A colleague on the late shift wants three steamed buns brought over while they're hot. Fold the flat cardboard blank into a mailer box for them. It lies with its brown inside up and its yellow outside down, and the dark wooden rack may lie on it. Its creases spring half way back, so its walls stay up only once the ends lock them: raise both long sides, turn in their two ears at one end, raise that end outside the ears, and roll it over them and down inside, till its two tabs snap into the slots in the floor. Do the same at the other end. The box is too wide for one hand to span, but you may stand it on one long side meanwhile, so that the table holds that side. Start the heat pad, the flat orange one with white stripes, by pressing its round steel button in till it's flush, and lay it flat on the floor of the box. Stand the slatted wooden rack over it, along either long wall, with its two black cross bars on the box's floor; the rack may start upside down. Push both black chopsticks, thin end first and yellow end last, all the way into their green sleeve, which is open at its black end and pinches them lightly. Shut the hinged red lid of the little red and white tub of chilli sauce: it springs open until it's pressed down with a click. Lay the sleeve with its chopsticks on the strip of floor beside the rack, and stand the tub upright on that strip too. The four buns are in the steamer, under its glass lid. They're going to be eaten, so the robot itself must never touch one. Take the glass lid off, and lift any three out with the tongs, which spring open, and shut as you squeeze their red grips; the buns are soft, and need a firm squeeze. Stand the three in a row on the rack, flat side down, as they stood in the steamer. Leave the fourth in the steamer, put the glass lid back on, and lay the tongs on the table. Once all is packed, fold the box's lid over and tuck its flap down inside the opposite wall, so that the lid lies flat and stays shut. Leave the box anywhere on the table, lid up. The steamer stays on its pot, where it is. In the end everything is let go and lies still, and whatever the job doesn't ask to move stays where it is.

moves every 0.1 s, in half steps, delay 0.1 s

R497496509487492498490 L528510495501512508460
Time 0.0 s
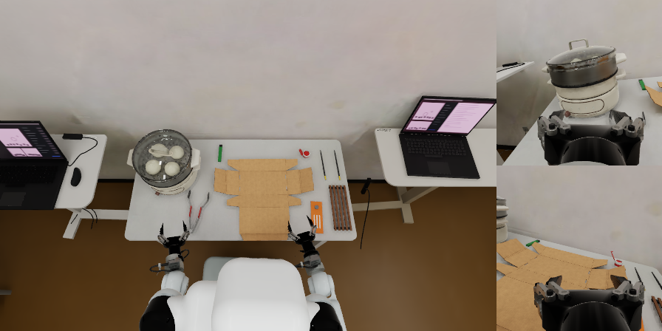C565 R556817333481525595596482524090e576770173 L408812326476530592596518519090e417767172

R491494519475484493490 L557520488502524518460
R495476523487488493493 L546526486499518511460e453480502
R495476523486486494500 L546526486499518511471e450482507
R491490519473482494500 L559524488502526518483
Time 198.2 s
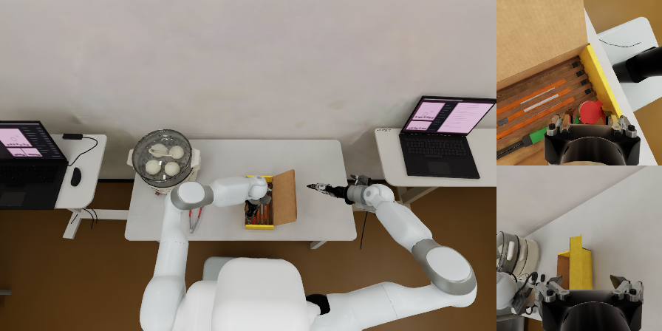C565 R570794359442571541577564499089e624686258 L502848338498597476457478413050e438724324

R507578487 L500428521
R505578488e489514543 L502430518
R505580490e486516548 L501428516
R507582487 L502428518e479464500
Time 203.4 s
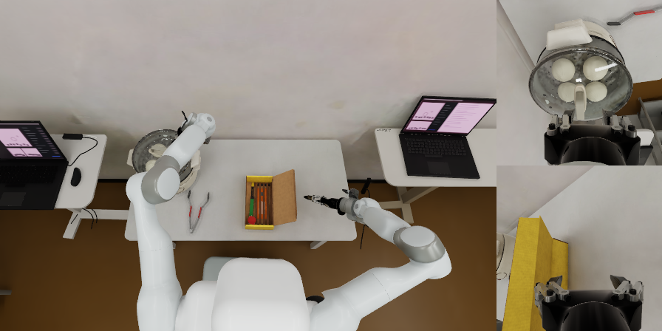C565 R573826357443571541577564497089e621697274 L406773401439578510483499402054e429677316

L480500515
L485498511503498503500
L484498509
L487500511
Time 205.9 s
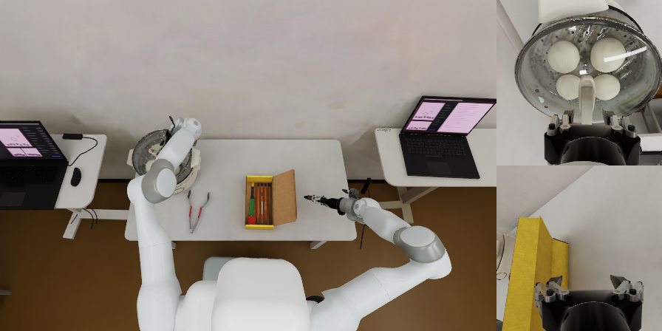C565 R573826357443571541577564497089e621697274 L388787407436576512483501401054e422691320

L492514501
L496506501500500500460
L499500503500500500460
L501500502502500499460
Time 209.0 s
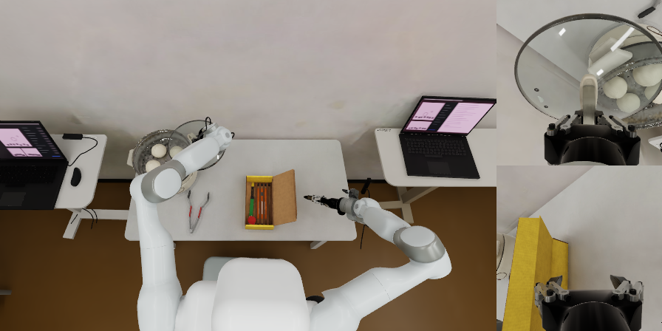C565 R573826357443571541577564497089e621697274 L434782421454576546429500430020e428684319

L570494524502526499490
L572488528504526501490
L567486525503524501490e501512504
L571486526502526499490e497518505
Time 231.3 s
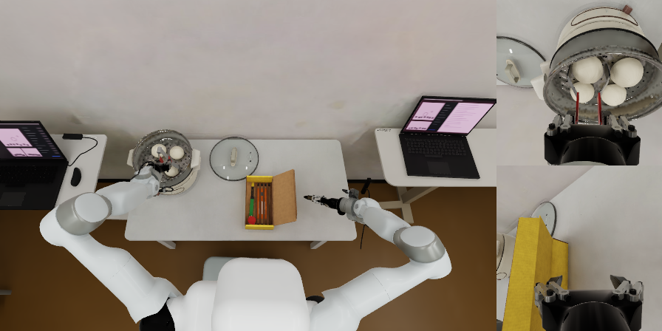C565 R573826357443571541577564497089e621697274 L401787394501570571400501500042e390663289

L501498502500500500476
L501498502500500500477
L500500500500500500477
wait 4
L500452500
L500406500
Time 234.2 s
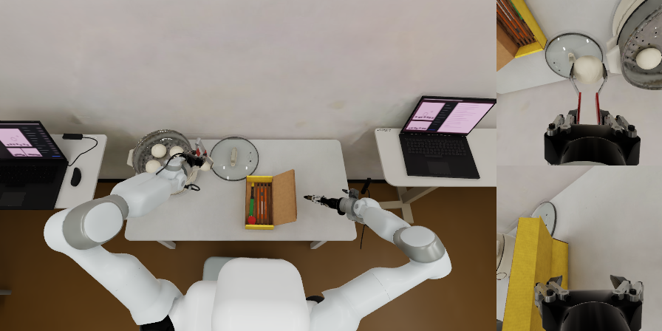C565 R573826357443571541577564497089e621697274 L450761388523570568405500532040e408644281

L551508490497510499490
L549508491498510501490
L560508491500512500490
L575504491500514500490e510510520
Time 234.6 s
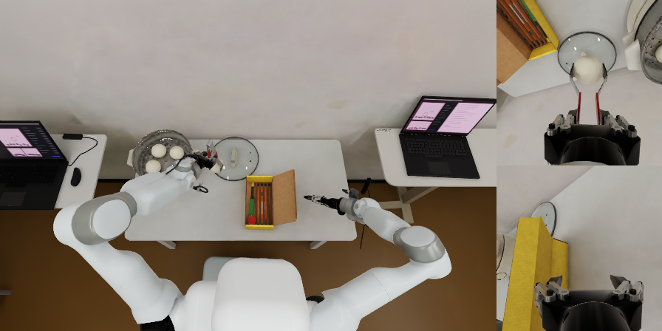C565 R573826357443571541577564497089e621697274 L462762387529570565408501539040e411645284

L546504494500508500490e496512514
L549502495500508500490
L561504493500512500490
L575504493500514500490
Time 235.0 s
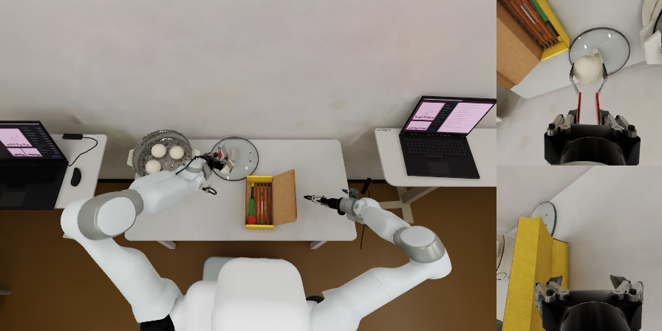C565 R573826357443571541577564497089e621697274 L474762385533570563411501546040e413646287

L547504496500508500490e495516516
L547506496500510500490e491520519
L561510493499512498490
L575512491499514498490
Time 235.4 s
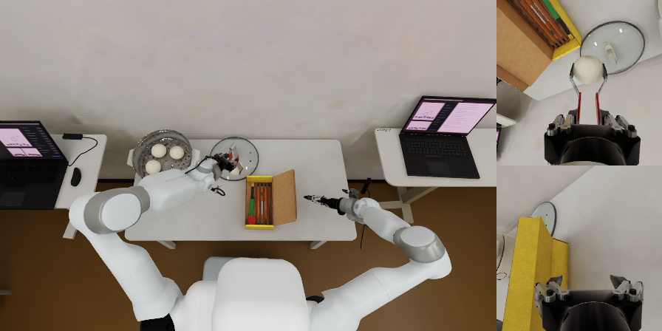C565 R573826357443571541577564497089e621697274 L485764384538570560415501553040e415649291

L549508495500508500490
L539522496500508500490e494528529
L545538496500512500490e492542540
L554552491497514499490
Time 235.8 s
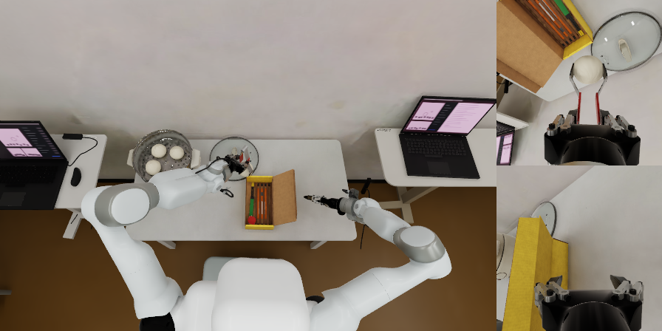C565 R573826357443571541577564497089e621697274 L496767382543570557420500559040e418653296

L535530497500508500490
L530534497500508500490
L535548499502510499490e497550539
L540566494498512501490e496562547
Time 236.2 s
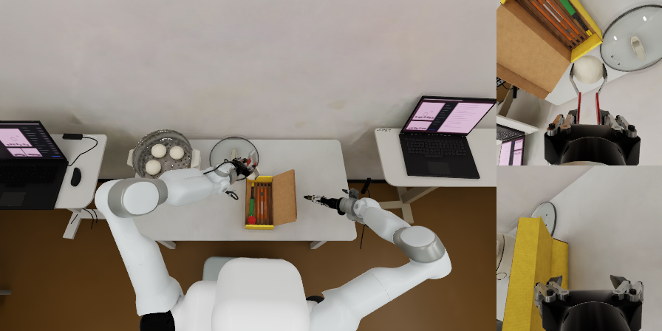C565 R573826357443571541577564497089e621697274 L504776382547570554424500565040e420659303

L524542497497506499490
L525536500
L537548497
L539560492e511560536
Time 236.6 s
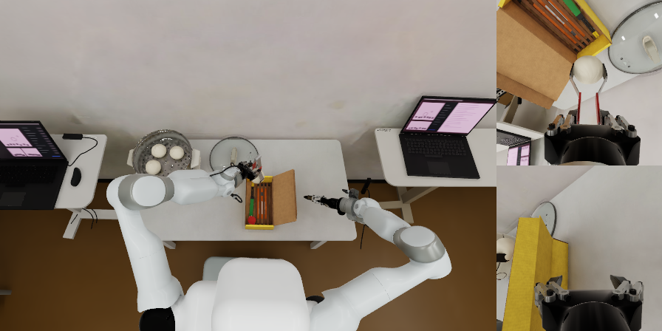C565 R573826357443571541577564497089e621697274 L510785381549570552427501568040e421668310

L526540496e489554526
L519530500
L521528500
L520530498
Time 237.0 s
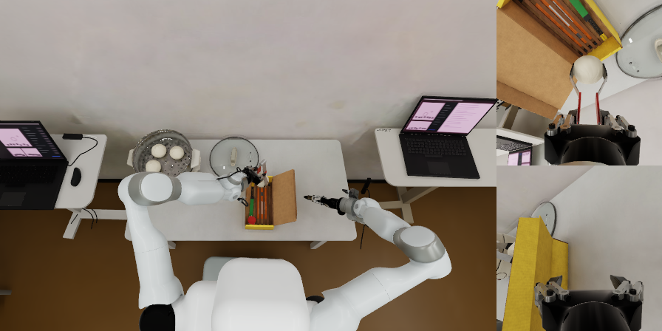C565 R573826357443571541577564497089e621697274 L516794380549570552427501568040e423678315

L516524499e488542514
L513518500e479544513
L510516499
L510512499
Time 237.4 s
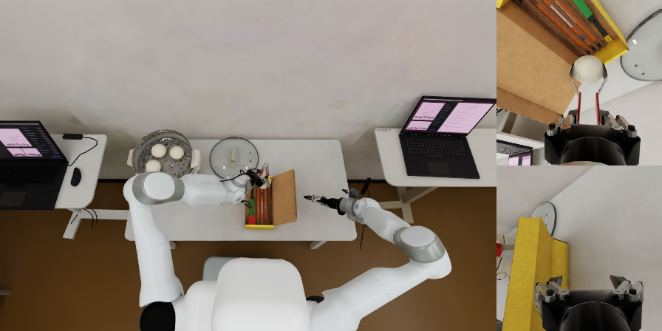C565 R573826357443571541577564497089e621697274 L519799380549570552427501568040e422685318

L509512501
L510512499e485532507
L508510499e479538507
L504508501
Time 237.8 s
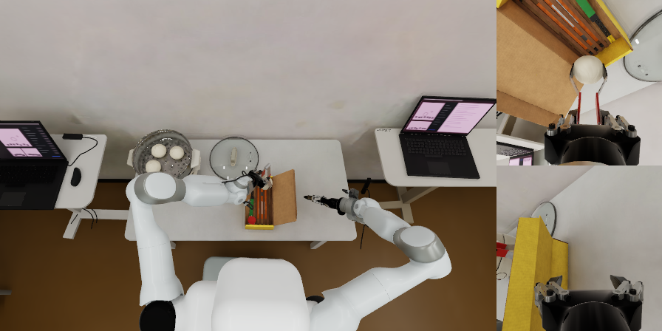C565 R573826357443571541577564497089e621697274 L520801379549570552427500569040e422689319

hold
hold
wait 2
L494530500
L487552500
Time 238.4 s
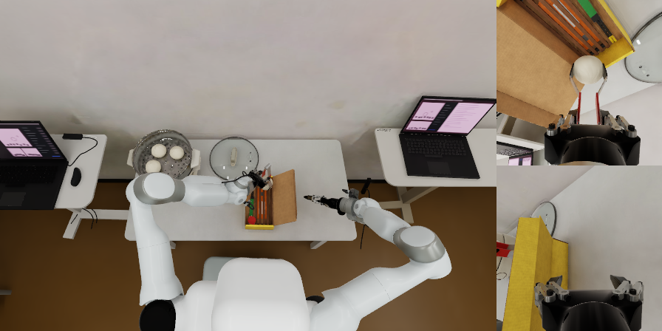C565 R573826357443571541577564497089e621697274 L521803380549570552427501568040e421692320

L484560497
L491548499
L497538499e491540505
L499532498e487540504
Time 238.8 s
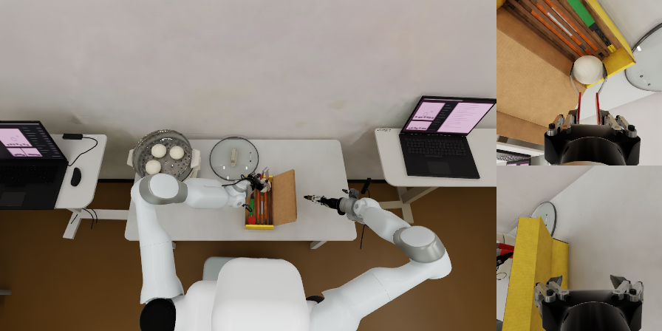C565 R573826357443571541577564497089e621697274 L519812380549570552427501568040e422698321

L498516501
L501512502
L499514503
L500516500e490524501
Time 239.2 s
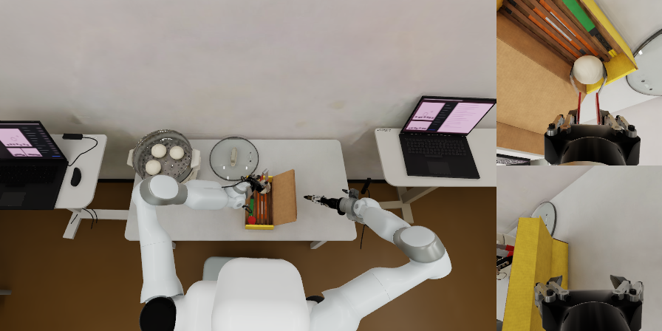C565 R573826357443571541577564497089e621697274 L519816380549570552427501568039e420703322

L499516498e487526500
L498516501
L500514500
L501508502
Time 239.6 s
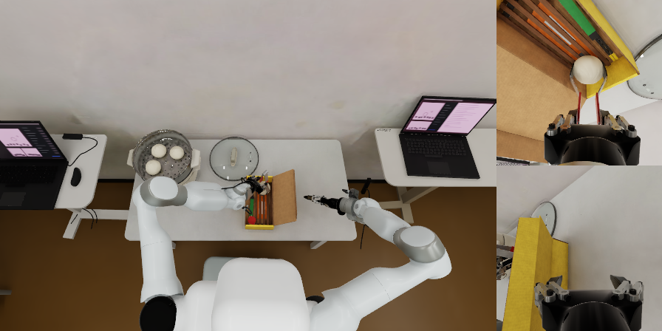C565 R573826357443571541577564497089e621697274 L519820379549570552427501568039e419708322

L502504499500502500514e489516497
Le484516497
hold
L500500500500500500491
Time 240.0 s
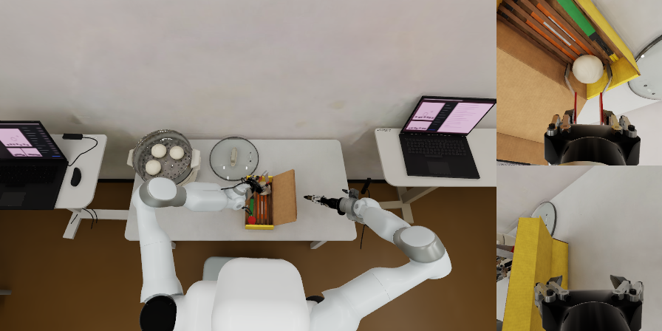C565 R573826357443571541577564497089e621697274 L519821379550570551428501569052e418710322

L498500501500500500489
L498500501500500500491
hold
hold
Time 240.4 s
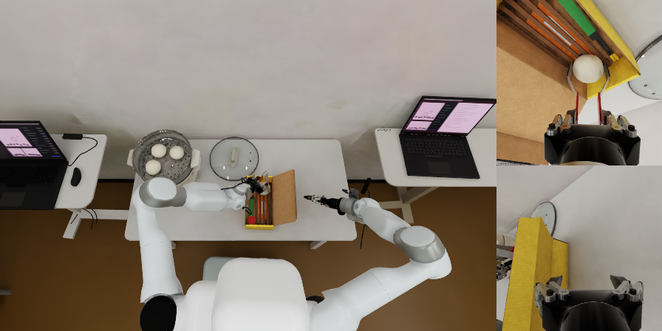C565 R573826357443571541577564497089e621697274 L519820379550570551427501569045e417709322

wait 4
L499452498
L499404498
L509376503
L510382497
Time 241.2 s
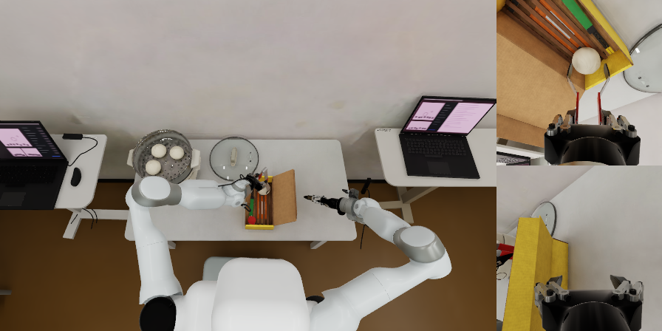C565 R573826357443571541577564497089e621697274 L518809380549571551427501568045e414702320

L505388496500496500500e491418478
L504384499502492499500e497416476
L494388500502488499500
L480394504502484499500
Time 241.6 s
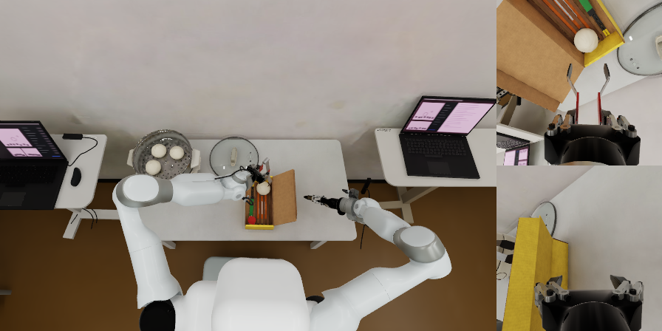C565 R573826357443571541577564497089e621697274 L518786380546571554424501565045e411687315

L452408515502484499500
L435424520502484499500e463444457
L426456523500484500500e467456462
L431478520500488500500
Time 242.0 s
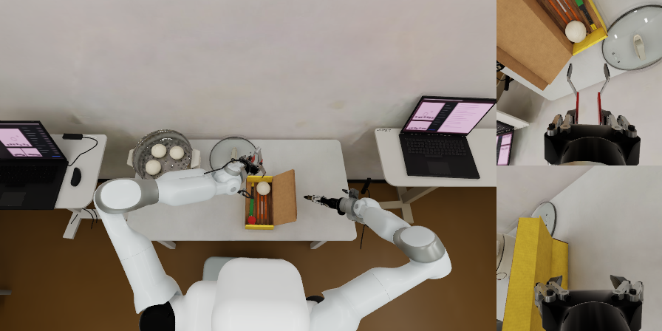C565 R573826357443571541577564497089e621697274 L507769384540570560416501555045e404676308

L430492518500488500500
L461496508500494500500
L461496510500494500500e489486485
L444496516500490500500e483484480
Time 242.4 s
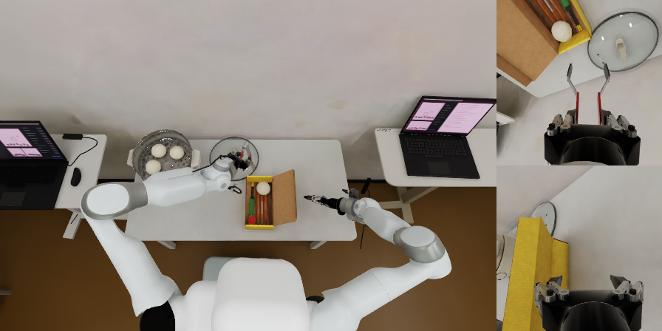C565 R573826357443571541577564497089e621697274 L496767388535570562413501549045e398674304

L428494523500486500500
L459498511498492501500
L459498511498494501500
L445494517500490500500
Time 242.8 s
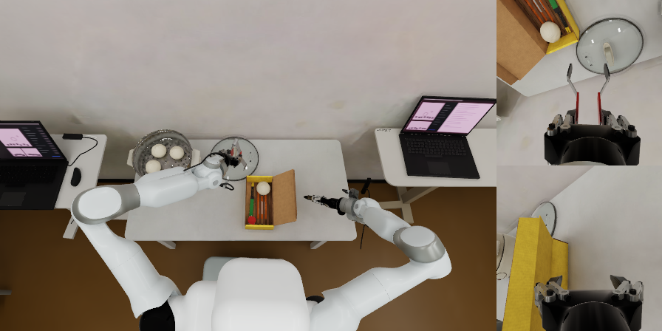C565 R573826357443571541577564497089e621697274 L485766391531570564410501543045e395672300

L426492525502486499500
L459496515501492502500e494488487
L457496516501492502500e496484487
L445492519500492500500
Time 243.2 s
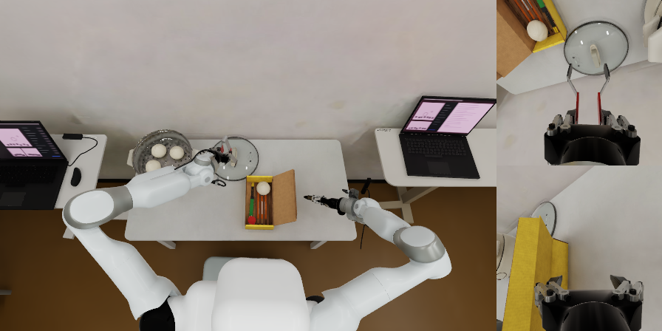C565 R573826357443571541577564497089e621697274 L474765395526570566407501536045e390672297

L426494525500488500500
L455494516502492499500
L459494515502492499500
L445494517500490500500e493490485
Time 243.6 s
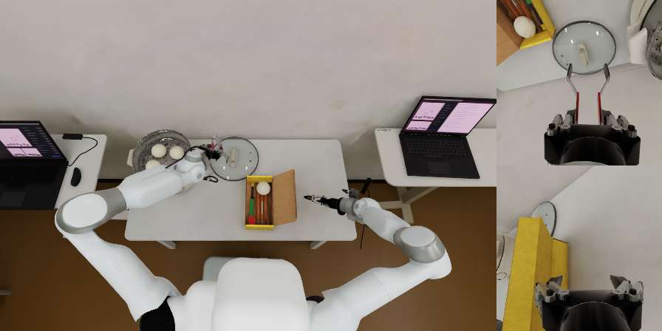C565 R573826357443571541577564497089e621697274 L463764398522570568405501530045e387671294

L428494523500486500500e493488483
L457494516500492500500
L457494516500492500500
L443494520500490500500
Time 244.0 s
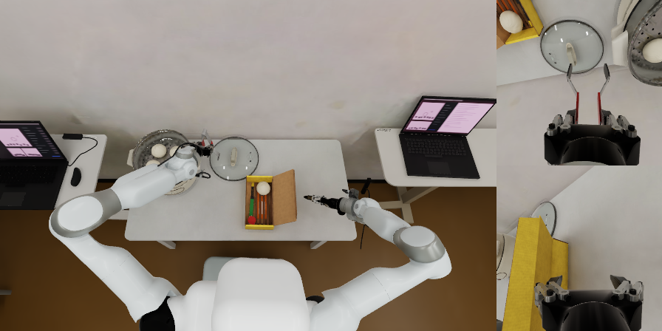C565 R573826357443571541577564497089e621697274 L453764402518570569403501524045e385670291

L426492525500486500500
L457494516500492500500
L459494515502492499500
L443494518502490499500
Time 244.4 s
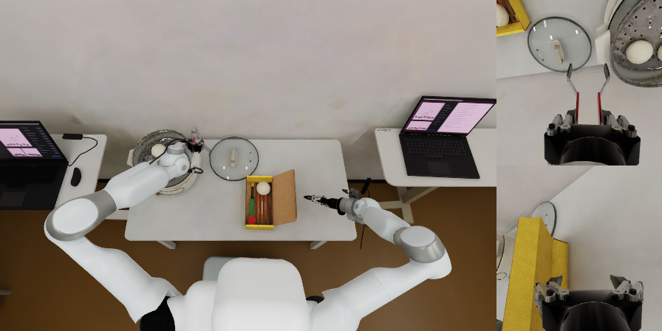C565 R573826357443571541577564497089e621697274 L442763405513570570401501517045e383671289

L426494523500486500500e497490490
L457494516500492500500e505486496
L457492518501494502500
L443492520500490500500
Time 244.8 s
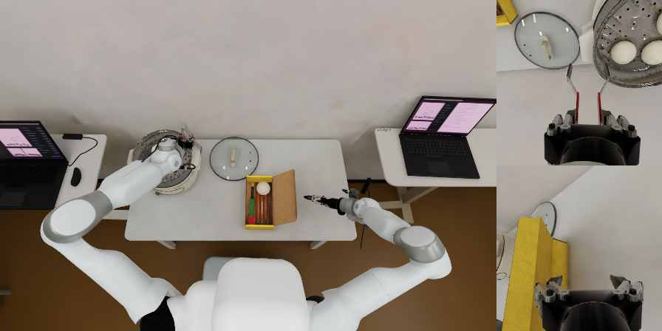C565 R573826357443571541577564497089e621697274 L431762409508570571401501511045e382670288

L426490525502486499500
L457494516502492499500
L457498516500494500500e502496499
L445502517500494500500e502496499
